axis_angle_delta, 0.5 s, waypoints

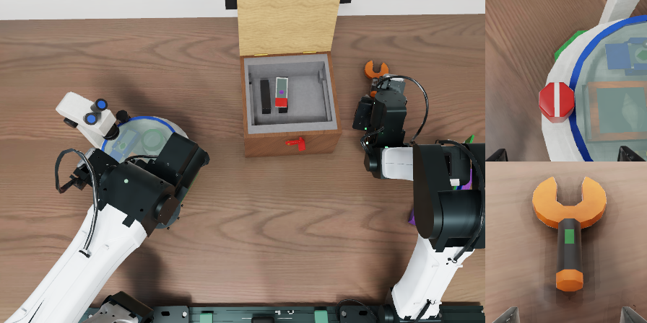R 489 -272 44, 83 -18 -53, -21 -98 0, 44. L 226 250 227, 37 55 -75, 85 -53 3, 50. Camera 19 23 914, 35 2 -94, 0 -100 -2

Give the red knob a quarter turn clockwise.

right position: 0.0 0.0 0.0; gripper: 4.4
left position: 1.6 3.3 -3.2; rotation: -0.19 0.96 0.21 2.0; gripper: 5.0
